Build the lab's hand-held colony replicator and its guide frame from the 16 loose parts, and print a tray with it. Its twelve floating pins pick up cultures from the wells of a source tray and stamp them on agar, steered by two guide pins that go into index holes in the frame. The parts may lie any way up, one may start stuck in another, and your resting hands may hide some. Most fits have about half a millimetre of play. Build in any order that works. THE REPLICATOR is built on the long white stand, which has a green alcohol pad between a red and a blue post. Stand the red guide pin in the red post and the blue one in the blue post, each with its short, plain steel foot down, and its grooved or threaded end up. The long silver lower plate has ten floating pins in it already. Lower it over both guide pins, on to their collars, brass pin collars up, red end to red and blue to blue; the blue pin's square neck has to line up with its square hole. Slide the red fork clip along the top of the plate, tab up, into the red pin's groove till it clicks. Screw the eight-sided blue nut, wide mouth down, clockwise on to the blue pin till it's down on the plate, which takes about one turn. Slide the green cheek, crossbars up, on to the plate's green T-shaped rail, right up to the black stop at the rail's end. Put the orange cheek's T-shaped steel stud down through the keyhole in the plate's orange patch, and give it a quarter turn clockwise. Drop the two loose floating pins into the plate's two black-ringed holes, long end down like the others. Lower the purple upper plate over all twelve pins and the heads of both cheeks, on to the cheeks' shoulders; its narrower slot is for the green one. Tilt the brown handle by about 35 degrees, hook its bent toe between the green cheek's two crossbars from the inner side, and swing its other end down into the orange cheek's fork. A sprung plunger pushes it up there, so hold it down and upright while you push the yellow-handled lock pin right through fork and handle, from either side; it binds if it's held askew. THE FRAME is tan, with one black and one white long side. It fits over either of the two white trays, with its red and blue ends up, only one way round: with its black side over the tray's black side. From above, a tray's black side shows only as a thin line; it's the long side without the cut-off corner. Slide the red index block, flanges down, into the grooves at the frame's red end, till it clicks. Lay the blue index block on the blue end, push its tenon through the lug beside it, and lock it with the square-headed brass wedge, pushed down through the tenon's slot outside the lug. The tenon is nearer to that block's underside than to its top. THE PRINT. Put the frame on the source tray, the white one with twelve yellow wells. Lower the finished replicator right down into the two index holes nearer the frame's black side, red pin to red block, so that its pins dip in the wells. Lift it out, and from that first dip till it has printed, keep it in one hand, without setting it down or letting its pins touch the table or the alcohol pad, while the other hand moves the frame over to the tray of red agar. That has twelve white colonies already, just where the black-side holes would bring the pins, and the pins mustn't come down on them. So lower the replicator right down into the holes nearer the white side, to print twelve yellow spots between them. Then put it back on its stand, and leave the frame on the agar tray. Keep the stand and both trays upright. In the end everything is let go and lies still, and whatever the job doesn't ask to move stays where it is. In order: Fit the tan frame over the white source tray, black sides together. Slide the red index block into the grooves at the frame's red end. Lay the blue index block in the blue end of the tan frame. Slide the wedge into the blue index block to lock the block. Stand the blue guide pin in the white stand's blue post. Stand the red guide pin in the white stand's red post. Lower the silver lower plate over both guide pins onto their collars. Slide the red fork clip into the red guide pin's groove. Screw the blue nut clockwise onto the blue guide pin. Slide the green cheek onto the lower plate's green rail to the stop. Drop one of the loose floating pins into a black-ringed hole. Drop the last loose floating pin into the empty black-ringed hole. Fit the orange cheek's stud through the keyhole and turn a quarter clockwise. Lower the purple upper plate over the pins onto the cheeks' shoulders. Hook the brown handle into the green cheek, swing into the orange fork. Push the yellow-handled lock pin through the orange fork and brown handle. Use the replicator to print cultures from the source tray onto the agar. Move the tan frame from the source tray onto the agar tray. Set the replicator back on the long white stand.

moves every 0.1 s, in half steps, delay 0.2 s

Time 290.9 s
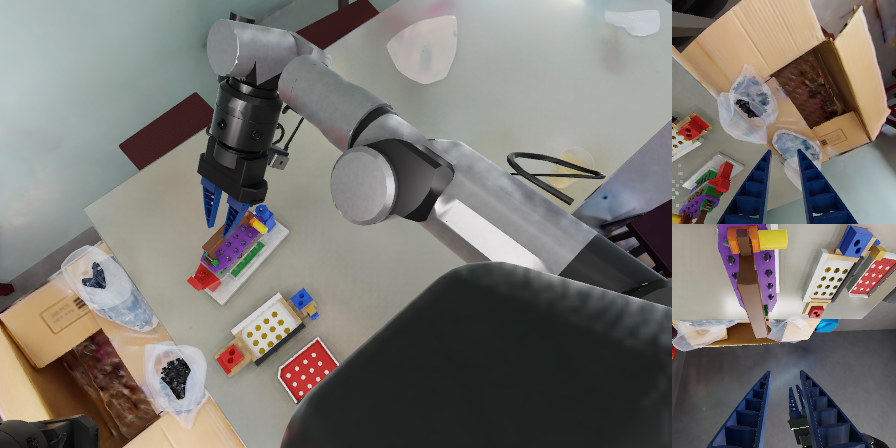C569 R447664316466575443577487438029e511605308 L402676246495599515401497486025e414611170

R498500495e571442576
R500498496e571444576
R499496497e571444576
R498498495e571442576
R498500495e571442576
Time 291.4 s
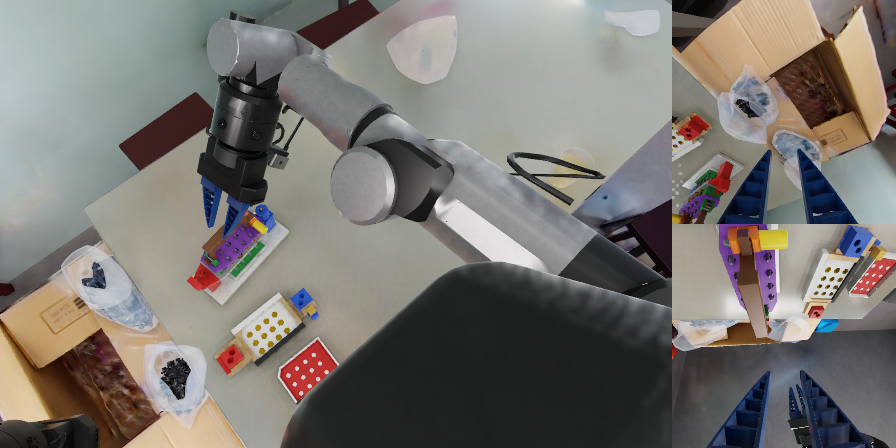C569 R447664316466575443577487438029e511605308 L402676246495599515401497486025e414611170

R498498495e571442576
R498498495e571442576
R501500498e500498500
R503504504497504496500e504490506
R504502511496508494500e508482515
R500494513497508496500e512476520
R495486515500508500500e514472521
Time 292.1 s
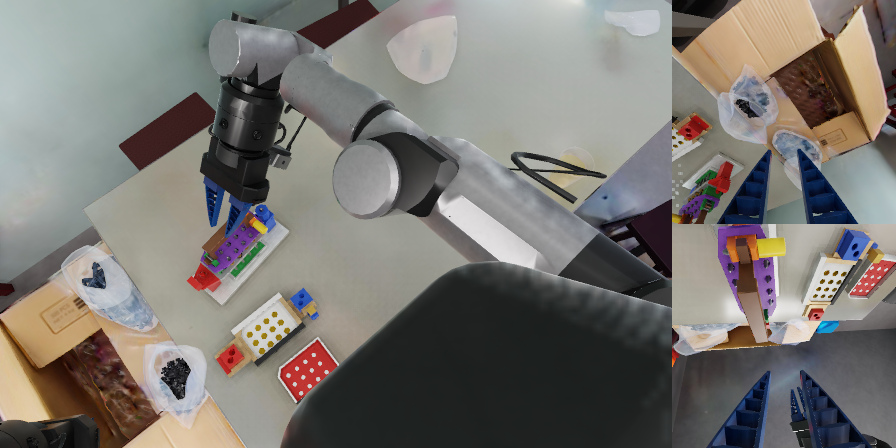C569 R448665317467575443575485436029e511604309 L402676246495599515401497486025e414611170

R486478518501506503500e519468525
R480470517504504506500e528460534
R480466517505502507500e530460533
R485476512506502505500e526468529
R495492509e527474527
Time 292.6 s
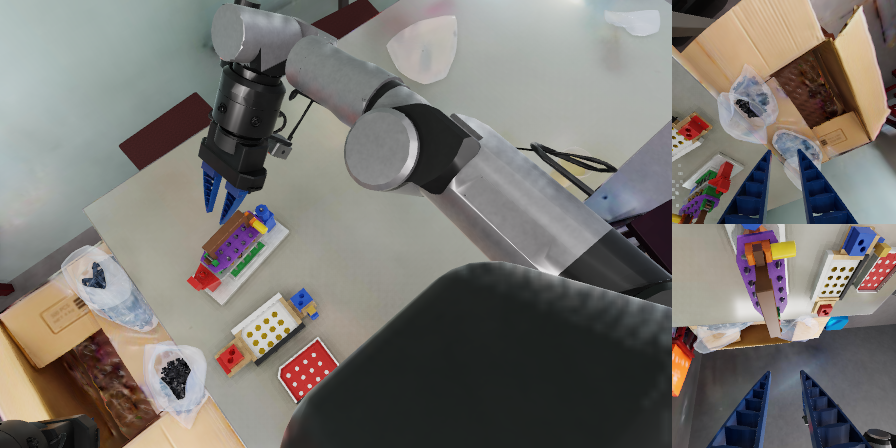C569 R446661322462575446571487431029e514599312 L402676246495599515401497486025e414611170

Re531470531
R500502496e536464539
R498500495e538462540
R498500495e538462540
R498498495e538462540
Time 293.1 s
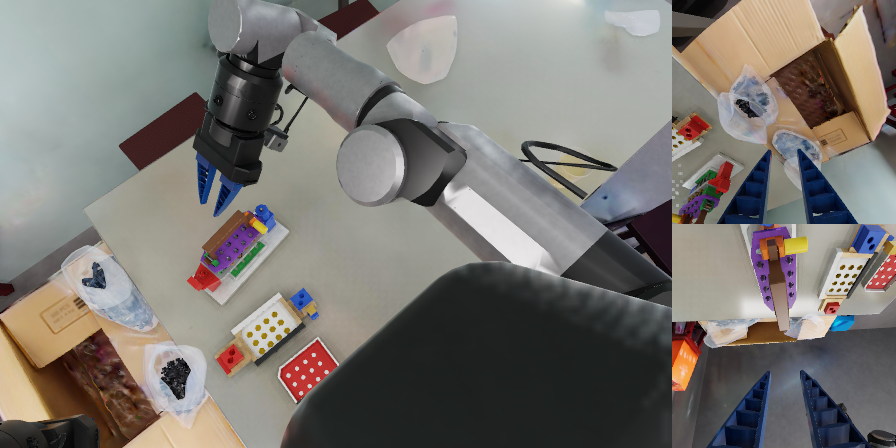C569 R445659324461576449571490430029e512600311 L402676246495599515401497486025e414611170

R499498497e538462540
R500498496e537460541
R498500495e537460541
R498500495e539460542
R498500495e539458542
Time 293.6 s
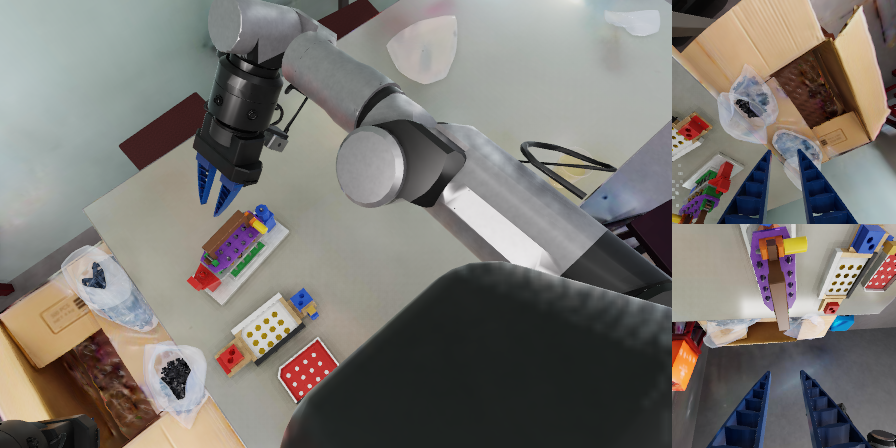C569 R445659324460576449571490430029e512600311 L402676246495599515401497486025e414611170

R500498496e539458542
R498498495e539458542
R498500495e539458542
R498500495e540456545
R498500495e540456545
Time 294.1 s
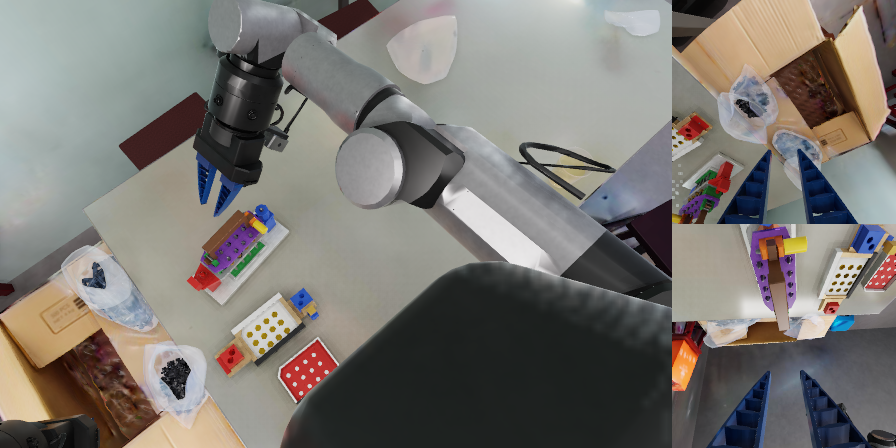C569 R445659324461576449571490430029e512601311 L402676246495599515401497486025e414611170

R498500495e540456545
R498498495e540456545
R498498495e540456545
R498500495e540456545
R500500496e542456546
R500500496e540456545
Re540456545
R497498496e540456545
R497498496e540456545
Re539456542
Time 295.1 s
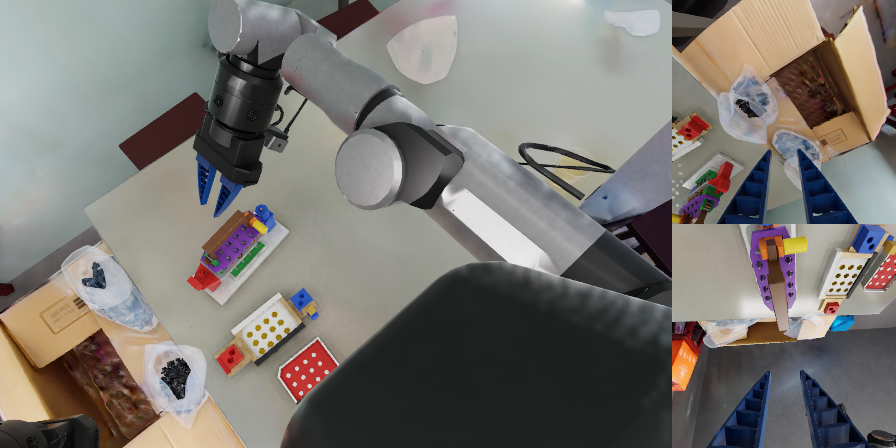C569 R445659324461576449571490430029e512601310 L402676246495599515401497486025e414611170

Re537460541
Re537460541
Re537460541
Re538462540
Re538462540
Re538462540
R501502498e504494506
R505506494497498496500e504494506
R512516486496498496500e507494508
R518518482495496493500e504502502
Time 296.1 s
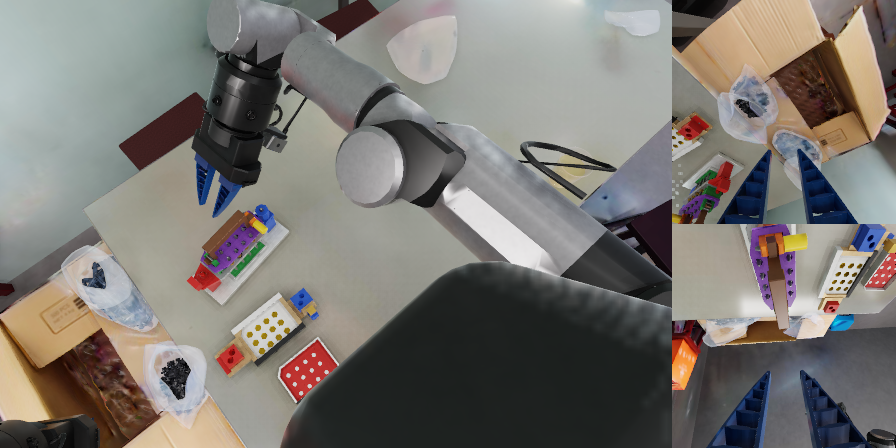C569 R445659323461576448571489431029e512600311 L402676246495599515401497486025e414611170

R521526477493496492500e504506502
R524530470489494490500e508502506
R529532465490492488500e510502507
R528530467492492489500e508504506
R529528465492490489500e510506507
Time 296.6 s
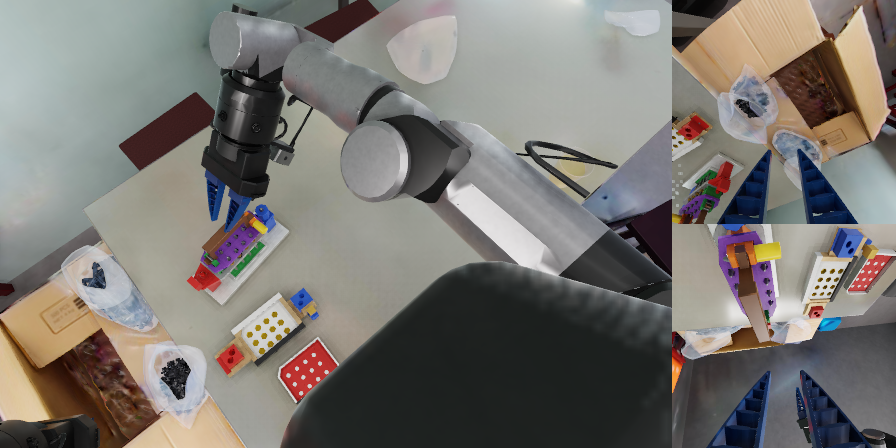C569 R449664318468575443573481434029e514600312 L402676246495599515401497486025e414611170

R525526463493490492500e513506509
R523520469496490496500e517508511
R515514474497490496500e519510512
R507504477497490501500e516518508
R498498481497492505500e516520508
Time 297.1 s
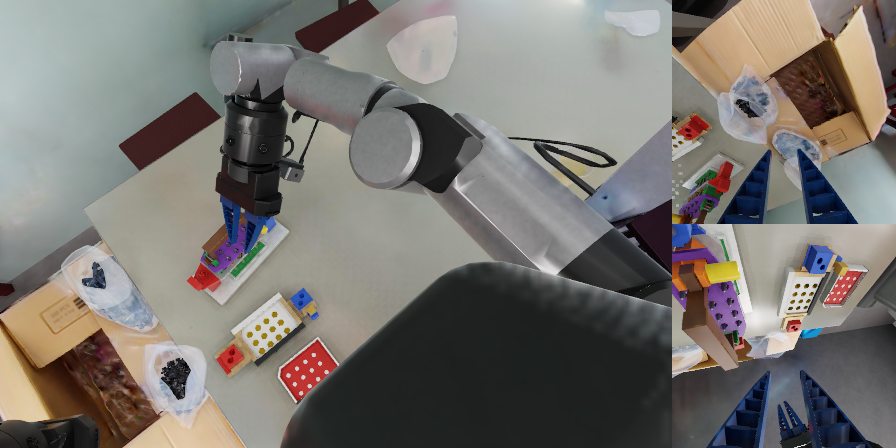C569 R457671311481576438577472442029e516601314 L402676246495599515401497486025e414611170

R494494490501494507500e521516511
R492492503505494507500e521512513
R491490513509496509500e520510510
R488488523511500510500e521510513
R487486534512502511500e521508511
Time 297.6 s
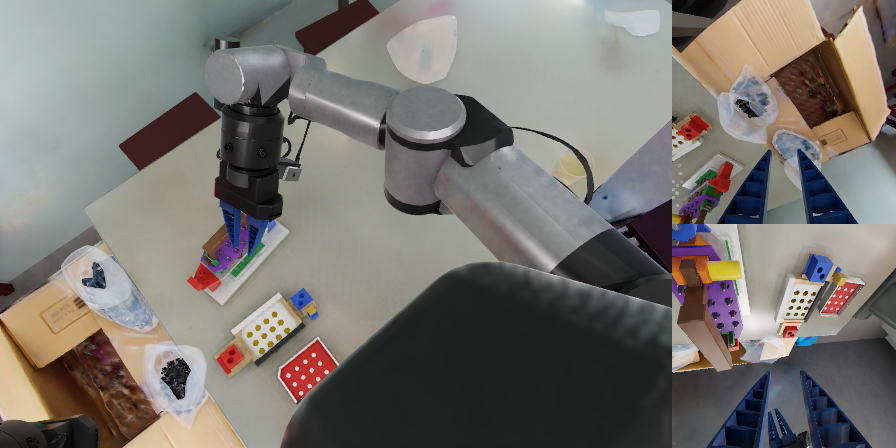C569 R456671311482578441581477446029e519603316 L402676246495599515401497486025e414611170

R490486542513504509500e516508508
R490484546513506509500e516508508
R490482546513508509500e518508509
R494484546512510506500e518508509
R496486543511508505500e514506507
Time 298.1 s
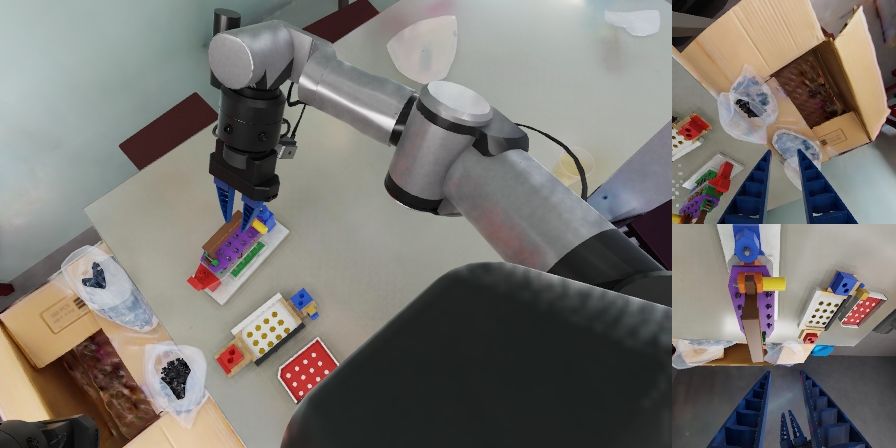C569 R453668321474584452580491441029e524604318 L402676246495599515401497486025e414611170

R499488538509508505500e511506505
R500492527507506504500e512506504
R502496514e508506502
R504500506e504502502
hold
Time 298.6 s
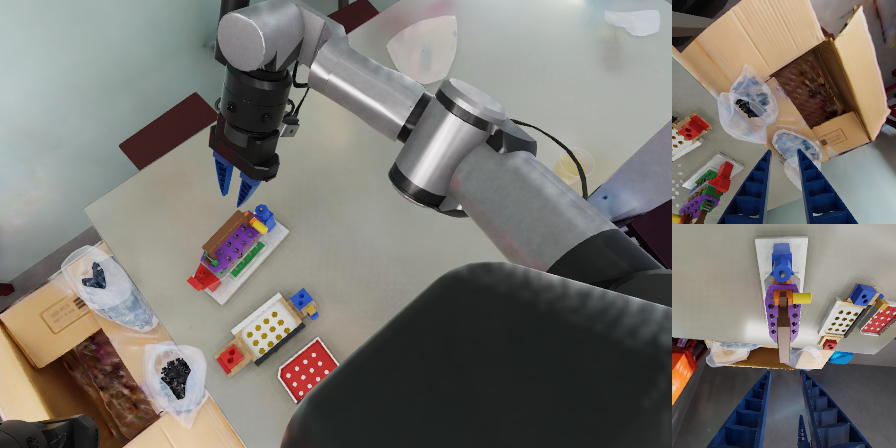C569 R452664331467587462576501435029e526605320 L402676246495599515401497486025e414611170

hold
hold
hold
R492524489
R485546481
R483558471501500498500
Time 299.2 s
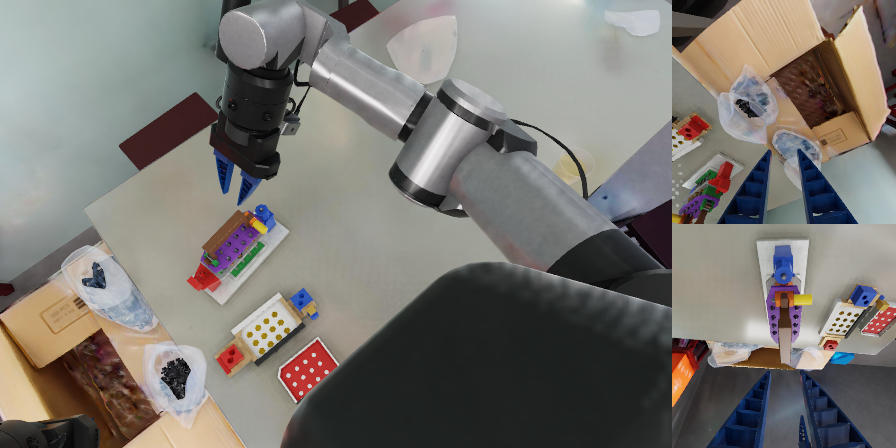C569 R452665331467587462576501435029e526606319 L402676246495599515401497486025e414611170

R484554474
R485542477
R489534481501500498500
R496520489
R499510493
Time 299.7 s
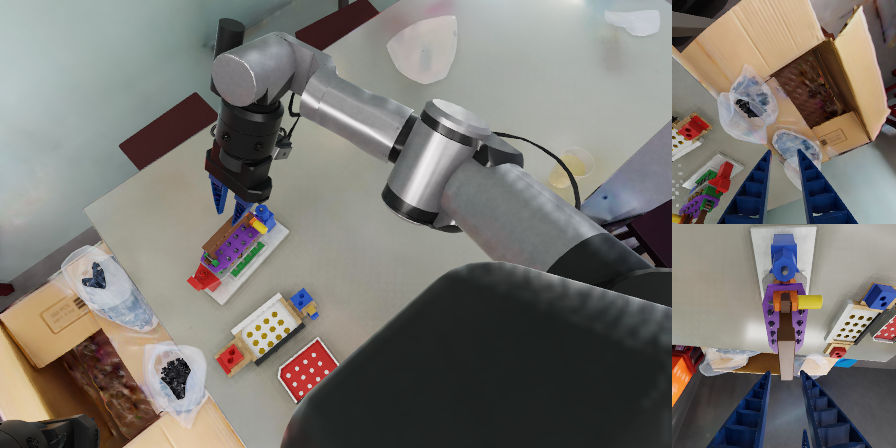C569 R448675326467587463576501435029e524610316 L402676246495599515401497486025e414611170

hold
hold
hold
hold
hold
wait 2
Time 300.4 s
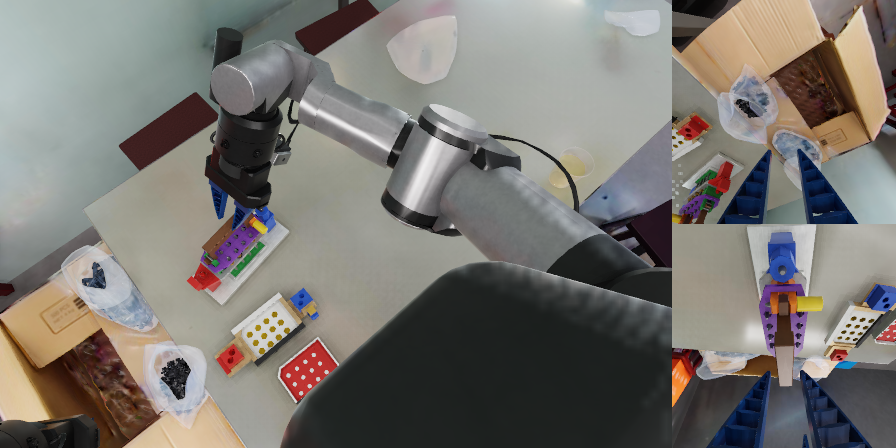C569 R448677325468587463576501435029e523611315 L402676246495599515401497486025e414611170

hold
R494516495
R488532487500498500500
R491534487
R491524491
R492518494
R493516492
R497508496501500498479
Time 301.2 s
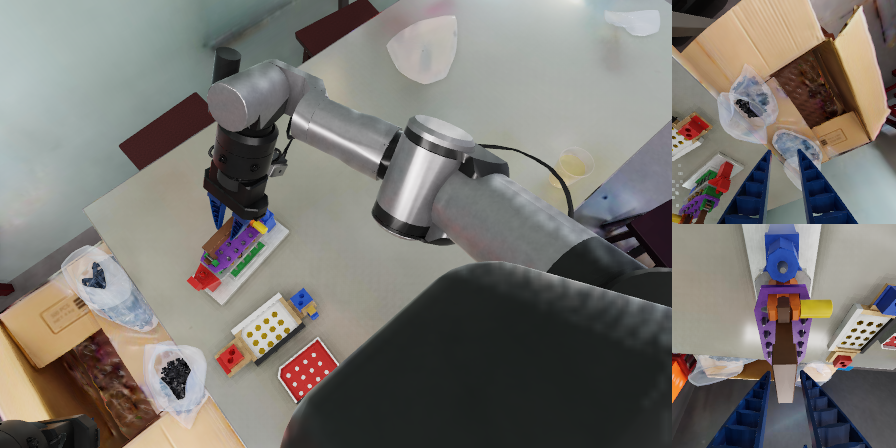C569 R445684322468587463577500436029e520612313 L402676246495599515401497486025e414611170

R500502500501500498479
R499498502500500500488
R499498502500500500491
R499498502500500500491
R499498502500500500491
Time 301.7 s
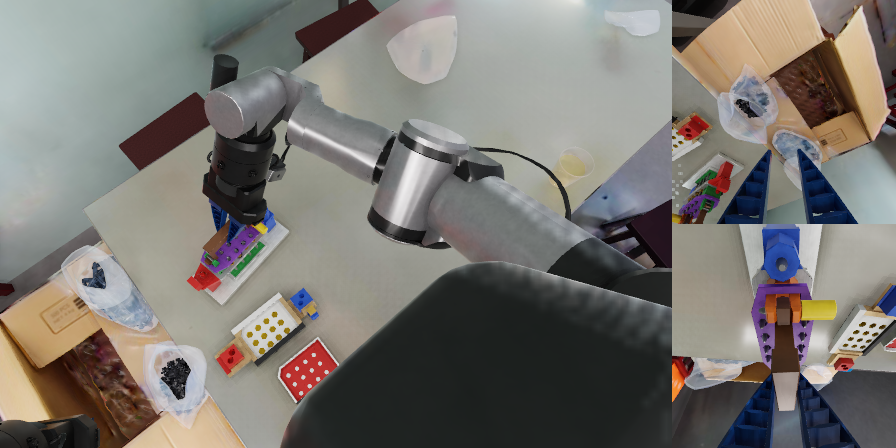C569 R445686321469588463577500436018e519612312 L402676246495599515401497486025e414611170

hold
hold
hold
hold
R500492500
R500488500
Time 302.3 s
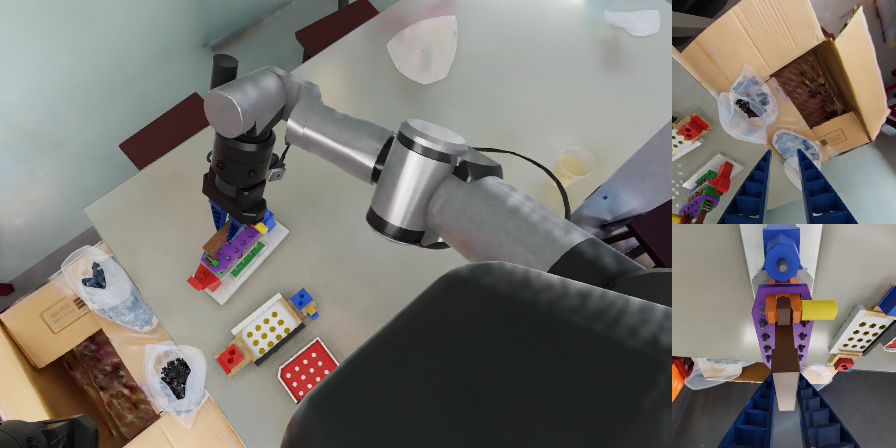C569 R445686322469588463577500436018e519612312 L402676246495599515401497486025e414611170

R502480501
R500474500
R499470502
R499470502
R497468501
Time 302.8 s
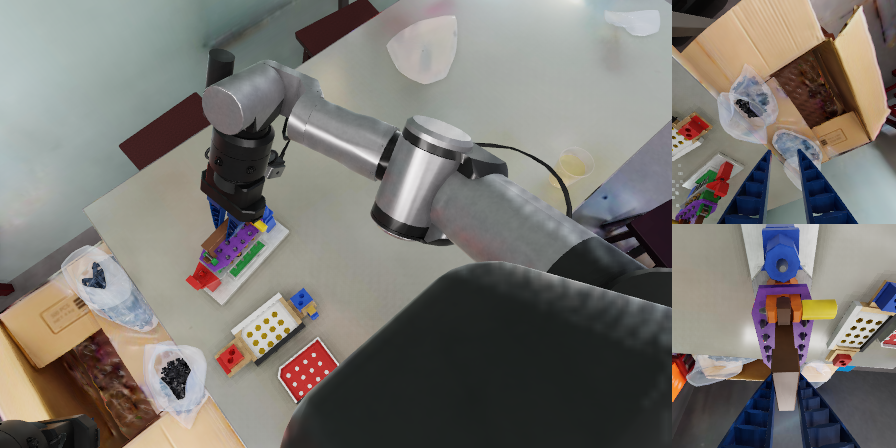C569 R445682321469588463577500436018e520612313 L402676246495599515401497486025e414611170

R497468501
R496466500
R494464499
R494474499
R494484499
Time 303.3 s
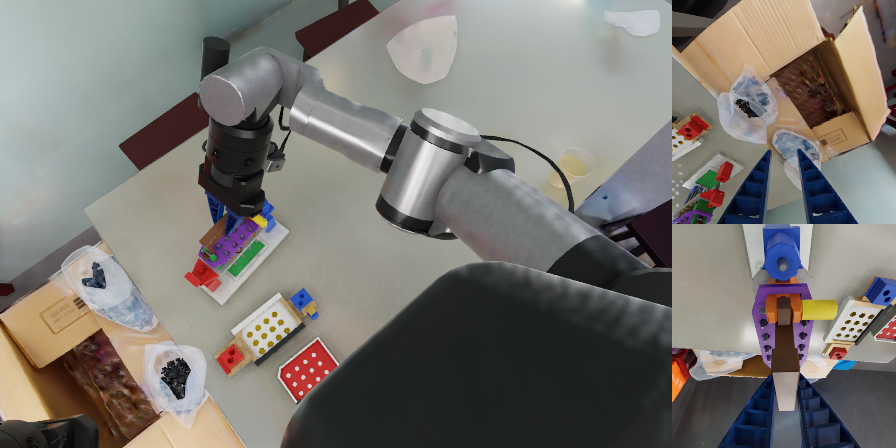C569 R446676322470588463576499436018e522611315 L402676246495599515401497486025e414611170

R496490500
R496490500
R496490500
R496490500
R496490500
R497492501
R498496499
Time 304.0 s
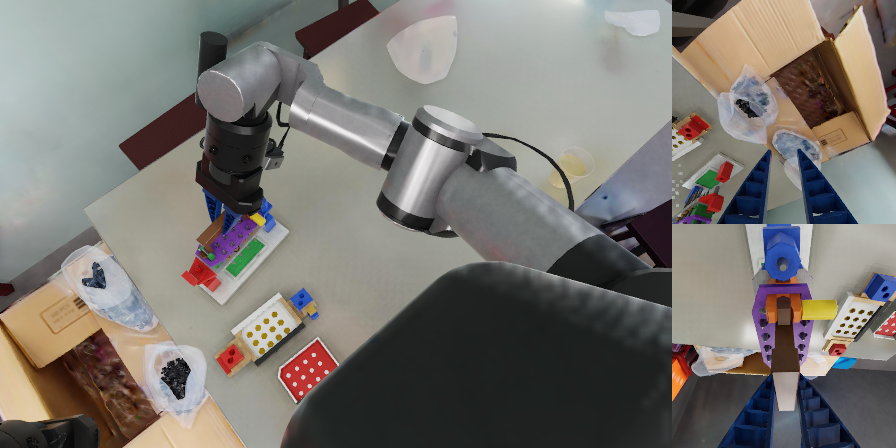C569 R445675322470588463577500436018e522611315 L402676246495599515401497486025e414611170

hold
hold
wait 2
R509504478500504500490
R518508455500506500490
R533518427502506501490
